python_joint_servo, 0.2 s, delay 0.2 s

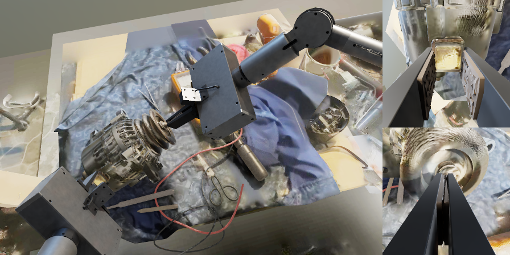R joints 149 -104 -114 -47 66 58 -52, 490 141 138, 7 71 -70, 100 -10 0, 0. L joints 76 59 -24 -114 22 59 -36, 413 315 111, 71 -14 -69, -67 -42 -61, 20. Camera 196 187 647, 47 -13 -87, -26 -97 0
right.servo_j([2.605, -1.811, -1.988, -0.829, 1.160, 1.008, -0.905])
right.gripper.move(0.000)
left.servo_j([1.324, 1.023, -0.415, -1.992, 0.381, 1.027, -0.635])
left.gripper.move(0.020)

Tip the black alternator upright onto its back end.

right.servo_j([2.580, -1.757, -2.137, -0.996, 1.055, 0.884, -0.537])
left.gripper.move(0.000)
